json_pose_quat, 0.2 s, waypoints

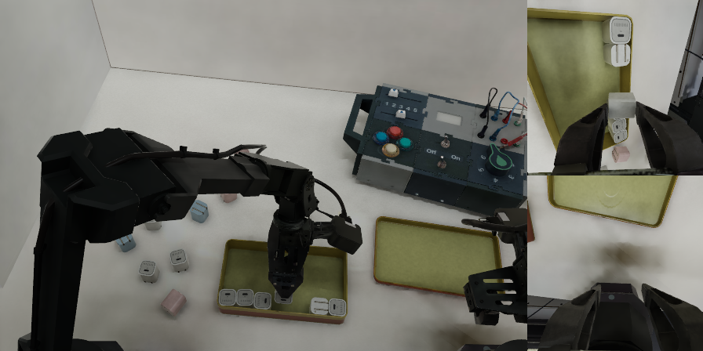R 106 -297 143, 0 0 -100, 1 -100 0, 52. L 183 12 76, -39 4 -92, -91 10 39, 34. Camera -110 44 820, 57 0 -82, 0 -100 0
{"right": {"position": [0.106, -0.297, 0.143], "rotation": [0.002, 1.000, 0.005, -0.001], "gripper": 0.052}, "left": {"position": [0.183, 0.012, 0.076], "rotation": [0.135, 0.654, -0.730, -0.147], "gripper": 0.034}}

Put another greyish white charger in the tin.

{"right": {"rotation": [0.001, 1.000, 0.004, -0.001]}, "left": {"position": [0.184, 0.014, 0.052], "rotation": [0.136, 0.654, -0.728, -0.151], "gripper": 0.020}}
